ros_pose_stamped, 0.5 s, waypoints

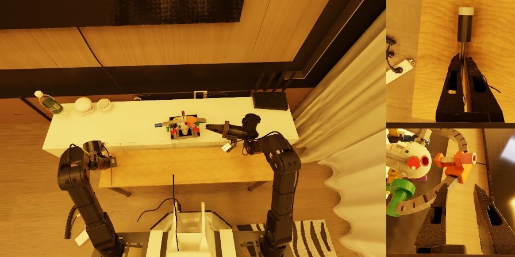R 426 -90 217, 24 97 -3, -15 7 99, 26. L 316 415 20, 26 4 -97, 21 -98 1, 3. Camera 34 -14 982, 45 0 -89, -1 -100 0
right_pose: {position: {x: 0.4263, y: -0.0905, z: 0.2172}, orientation: {x: 0.027, y: 0.717, z: 0.682, w: 0.141}}
right_gripper: {position: 0.0260}
left_pose: {position: {x: 0.3164, y: 0.4151, z: 0.0203}, orientation: {x: -0.986, y: -0.103, z: -0.131, w: 0.009}}
left_gripper: {position: 0.0030}

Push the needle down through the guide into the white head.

right_pose: {position: {x: 0.4075, y: -0.0332, z: 0.2667}, orientation: {x: 0.260, y: 0.738, z: 0.621, w: -0.041}}
right_gripper: {position: 0.0255}
left_pose: {position: {x: 0.3729, y: 0.3129, z: 0.0879}, orientation: {x: -0.953, y: 0.164, z: -0.248, w: -0.060}}
left_gripper: {position: 0.0000}
